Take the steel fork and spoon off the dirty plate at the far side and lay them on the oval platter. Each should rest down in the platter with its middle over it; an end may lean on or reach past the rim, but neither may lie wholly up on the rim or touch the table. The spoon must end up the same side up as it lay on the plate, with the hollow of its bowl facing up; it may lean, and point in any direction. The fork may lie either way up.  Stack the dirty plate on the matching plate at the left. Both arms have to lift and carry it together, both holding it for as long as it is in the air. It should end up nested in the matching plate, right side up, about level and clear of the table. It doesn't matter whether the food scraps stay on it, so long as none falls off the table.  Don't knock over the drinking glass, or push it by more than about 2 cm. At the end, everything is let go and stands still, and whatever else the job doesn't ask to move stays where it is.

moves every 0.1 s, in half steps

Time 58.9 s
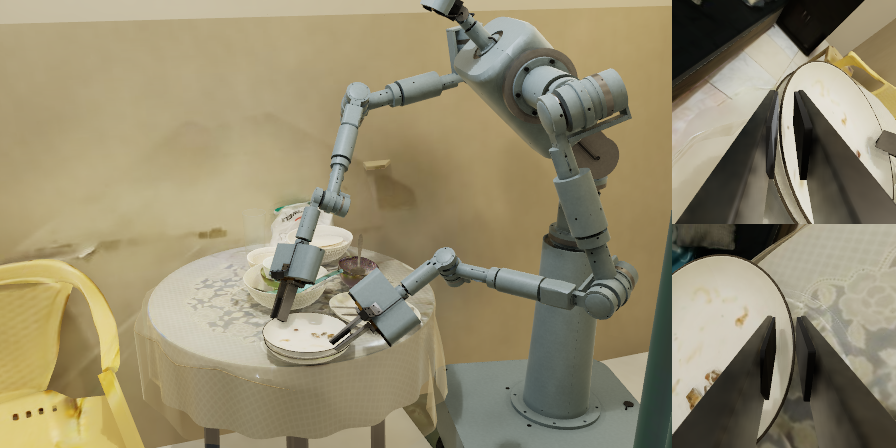C520 R466708652472580446434525571017e514594761 L500706618422556473440445558012e636664593

hold
hold
hold
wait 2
R500494500 L502496498
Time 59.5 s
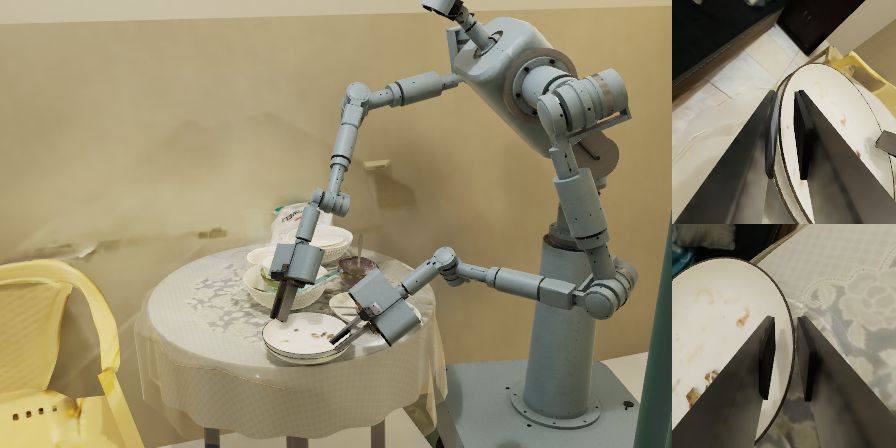C520 R466708652472580446434525571017e514594761 L500706618422556473440445558012e636664592

R500488502 L504490496
R498482504500500500508 L507484493500500500509
R493474505500500500508 L509480489500500500509
R493472505500502500509e489492521 L509478491500500500508
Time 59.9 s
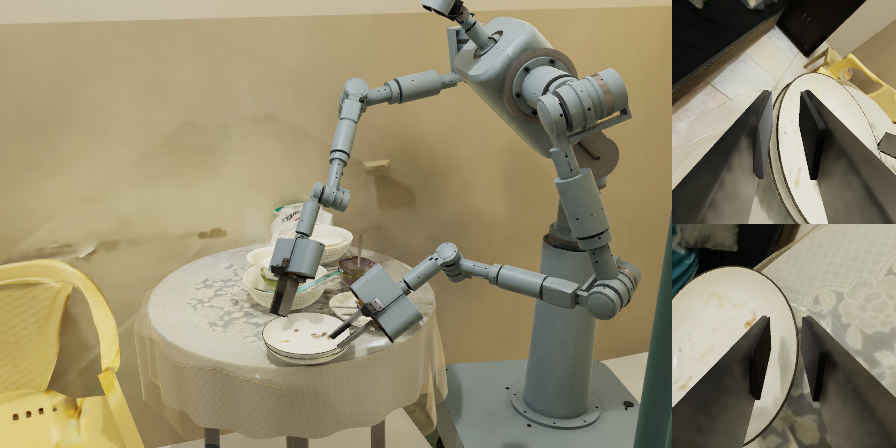C520 R466703652472580446434525571026e512591762 L501702616422556473440445558022e637664591

R494472503500502500507e489496523 L509476491500500500506
R496472502498500500519 L505474495502500500519
R498474502500500500517 L502474498500500500517
R498472504500500500521 L502474498500500500521
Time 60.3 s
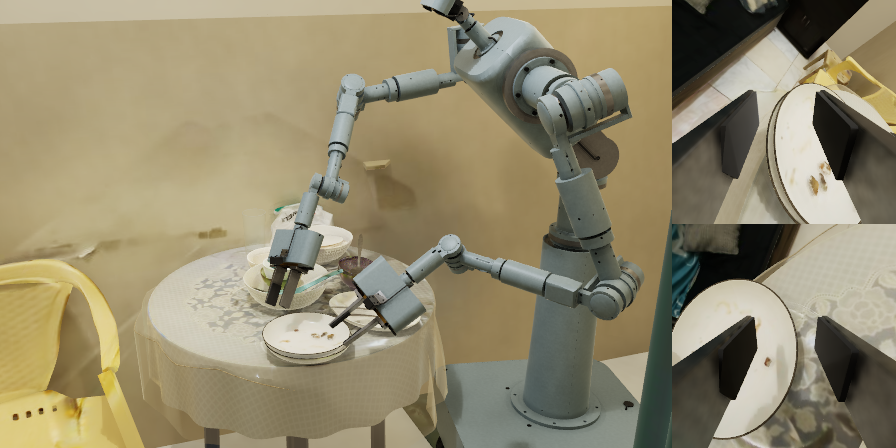C520 R466698653473580446434525571054e510588766 L502697614422556472440445558050e638663590

R498472502500500500517 L502474498500500500517e495498487
R498474502500500500522 L502474496500500502521
R498472500500500500517 L502472498500500502517
R498484502 L502484498
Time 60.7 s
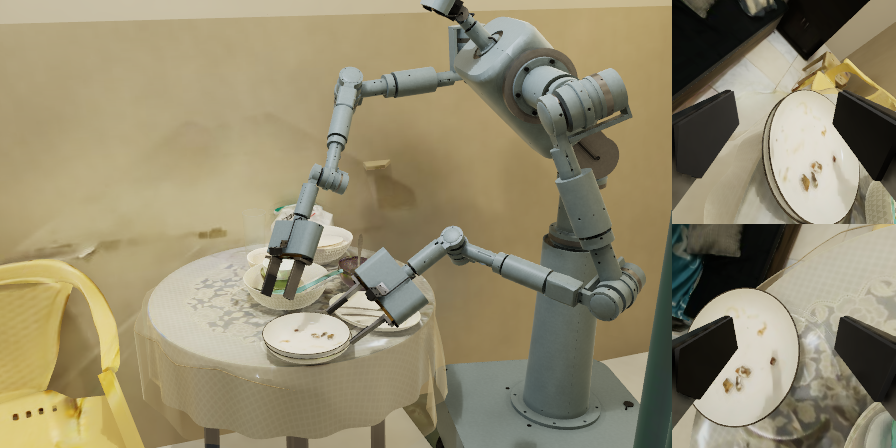C520 R465693653473580446434525571082e509585767 L503692613422556472440444558077e637663589

R498494500e497506510
Re499510508
hold
hold
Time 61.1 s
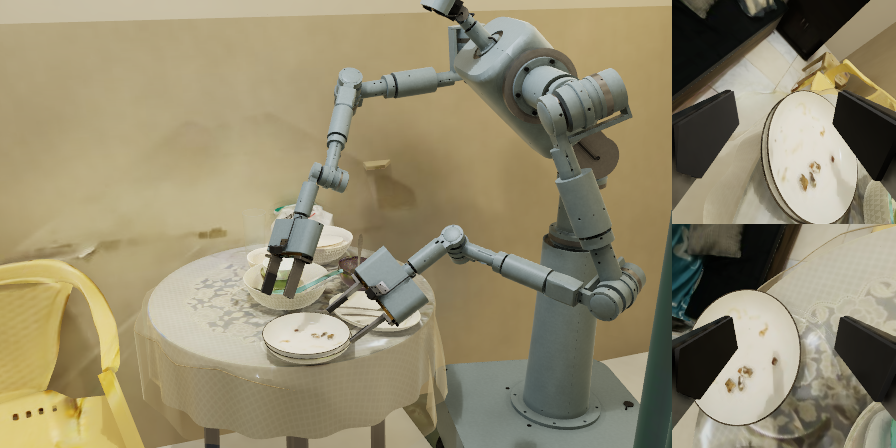C520 R466692653473580446434526571082e509585768 L503692613422556472440444557077e637663589

hold
hold
hold
hold
